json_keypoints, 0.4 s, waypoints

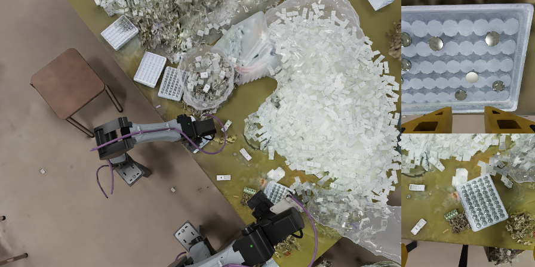R 276 -272 321, 51 1 -86, 1 -100 -1, 93. L 260 92 42, 5 -2 -100, -4 -100 2, 20. Camera 136 -95 1357, 13 14 -98, 73 -69 0
{"right": {"points": [215.0, -273.8, 424.0, 275.8, -216.0, 321.3, 276.6, -329.0, 320.3]}, "left": {"points": [254.2, 94.8, 161.6, 259.2, 72.1, 42.2, 260.6, 112.3, 41.4]}}

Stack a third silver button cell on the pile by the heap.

{"right": {"points": [214.9, -273.8, 424.0, 275.7, -215.9, 321.3, 276.5, -328.9, 320.3]}, "left": {"points": [260.9, 97.2, 136.5, 258.9, 77.8, 16.4, 259.9, 117.9, 16.6]}}
